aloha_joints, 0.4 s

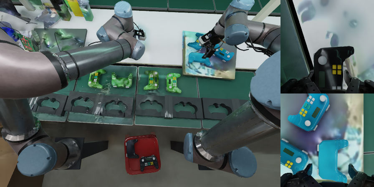R joints 76 -71 101 -120 -88 -95, 594 -400 111, 0 4 -100, -99 14 0, 88. L joints 50 -56 86 -125 -90 72, 621 56 72, 5 -6 -100, 93 -35 7, 73. Camera 85 0 757, 33 0 -94, 0 -100 0
[0.878, -0.982, 1.509, -2.184, -1.578, 1.251, 0.83, 1.329, -1.234, 1.763, -2.089, -1.540, -1.664, 1.00]

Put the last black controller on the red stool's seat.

[0.878, -0.987, 1.506, -2.176, -1.578, 1.252, 0.37, 1.329, -1.242, 1.753, -2.075, -1.540, -1.664, 1.00]
